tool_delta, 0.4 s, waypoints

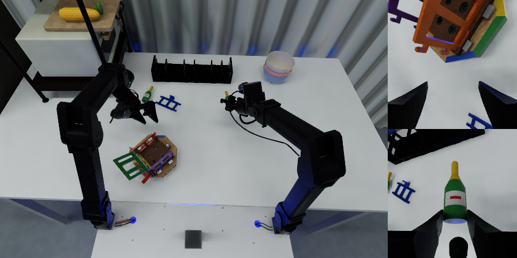R 161 722 605, -33 69 64, 90 43 -1, 32. L -167 722 526, 52 83 -19, -78 56 30, 69. Camera 853, 1 83 56, 100 -1 0

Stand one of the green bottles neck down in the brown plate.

R446380469510473556468 L507520520492521475501
